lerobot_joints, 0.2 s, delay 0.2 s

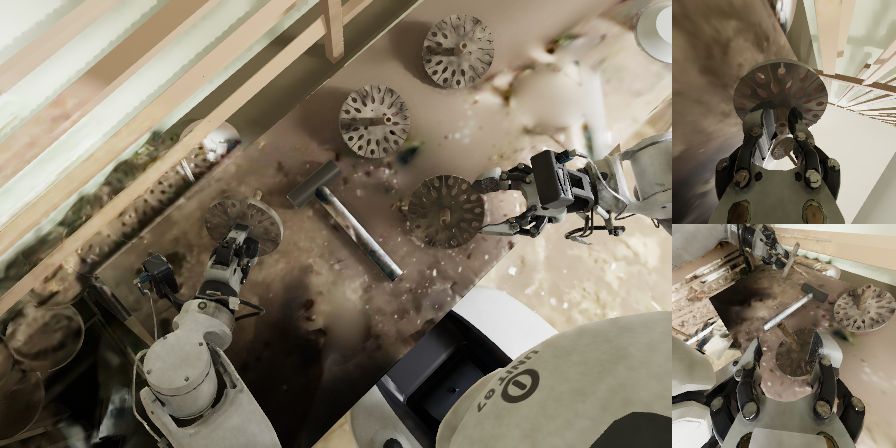R joints -133 -68 113 -130 -55 -54 18, 251 -184 136, 57 77 -28, 77 -62 -13, 66. L joints 76 -79 -84 -97 12 33 -54, 478 106 87, 52 -66 -54, 36 -41 84, 16. Camera 255 58 849, 17 -10 -98, -68 -73 -5
{"right_j1.pos": -132.6, "right_j2.pos": -68.2, "right_j3.pos": 113.2, "right_j4.pos": -129.9, "right_j5.pos": -54.8, "right_j6.pos": -53.9, "right_j7.pos": 17.8, "right_grip.pos": 55, "left_j1.pos": 75.8, "left_j2.pos": -79.1, "left_j3.pos": -84.2, "left_j4.pos": -96.9, "left_j5.pos": 12.2, "left_j6.pos": 32.5, "left_j7.pos": -54.4, "left_grip.pos": 13}

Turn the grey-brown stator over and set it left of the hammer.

{"right_j1.pos": -138.4, "right_j2.pos": -71.7, "right_j3.pos": 112.4, "right_j4.pos": -130.5, "right_j5.pos": -92.5, "right_j6.pos": -49.0, "right_j7.pos": -11.7, "right_grip.pos": 55, "left_j1.pos": 75.4, "left_j2.pos": -79.4, "left_j3.pos": -83.6, "left_j4.pos": -95.9, "left_j5.pos": 13.0, "left_j6.pos": 31.9, "left_j7.pos": -53.2, "left_grip.pos": 0}
